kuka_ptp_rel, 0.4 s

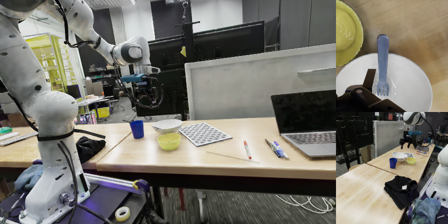R joints -12 -19 -10 -143 -3 124 -4, 397 -159 195, -1 3 -100, 29 96 2, 88. Camera -380 -594 367, 90 37 -23, 35 -93 -12

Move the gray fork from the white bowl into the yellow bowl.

PTP_REL {A1 -0.80, A2 2.48, A3 -1.47, A4 1.62, A5 0.13, A6 1.24, A7 -1.95}
